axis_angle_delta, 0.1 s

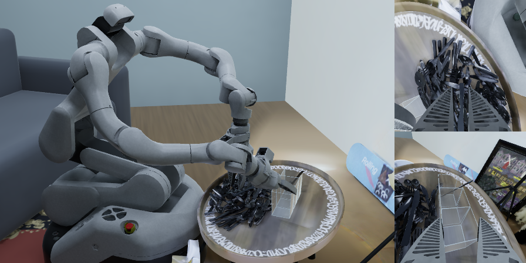R 643 42 98, 37 69 -62, 93 -29 23, 81. L 465 35 103, -2 -2 -100, -89 45 1, 32. Base. Camera 841 -1507 889, -31 89 -34, 94 33 0

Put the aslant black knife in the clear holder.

right position: 0.0 0.0 0.0; rotation: 0.37 -0.88 -0.29 0.1; gripper: 7.7
left position: -0.6 0.0 -1.6; rotation: 0.50 0.85 -0.19 0.4; gripper: 2.6
base: 0.0 0.0 0.0
